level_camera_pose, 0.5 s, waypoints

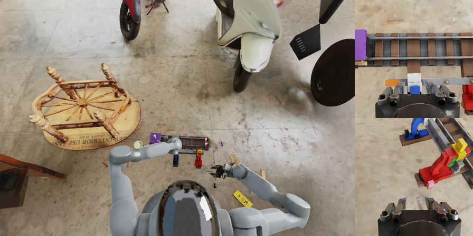R 241 1432 297, -52 83 21, 37 0 93, 39. L -24 1388 460, 2 97 24, 100 0 -6, 42. Camera 1541, -1 88 47, 100 1 0
R560858324448583521537500593039 L494847365502597524600500494042

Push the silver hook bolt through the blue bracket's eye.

R587871303448585502504500600040 L494847365502597524600500494043
